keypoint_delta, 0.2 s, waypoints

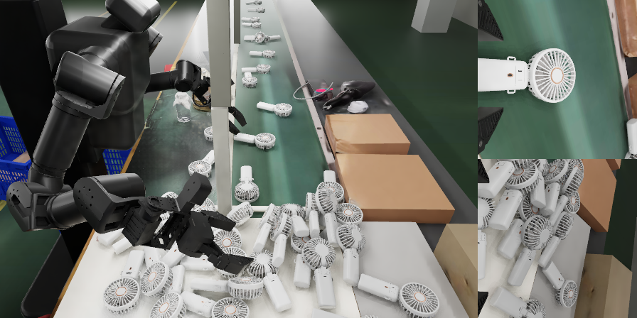R 16 622 558, 76 58 29, 35 1 -94, 108. L 7 763 1353, 65 71 -26, -37 0 -93, 73. Camera 804, 0 56 83, 100 0 0

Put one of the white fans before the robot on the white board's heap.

L504515497501500504499500495
